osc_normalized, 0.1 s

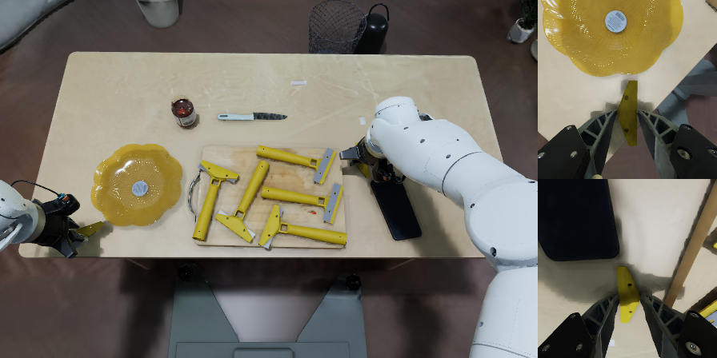R 568 -213 13, 18 4 -98, -22 97 0, 29. L 320 431 48, 13 -12 -98, -69 -72 0, 29. Camera 154 11 851, 38 1 -93, 6 -100 2

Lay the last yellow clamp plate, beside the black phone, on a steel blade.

[0.001, 0.001, 0.034, 0.000, 0.000, 0.000, 0.36, 0.000, 0.000, 0.000, 0.000, 0.000, 0.000, 0.36]
